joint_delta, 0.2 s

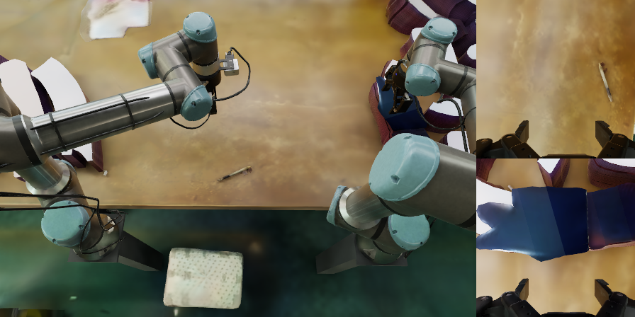R joints 67 -98 119 -111 -90 -118, 427 -506 195, 0 0 -100, -100 -8 0, 87. L joints 31 -83 97 -104 -90 -156, 393 81 242, 0 0 -100, -99 -12 0, 88. Camera -194 -20 1095, 41 2 -91, 1 -100 -1

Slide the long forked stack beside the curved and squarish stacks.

R499498500501500499499
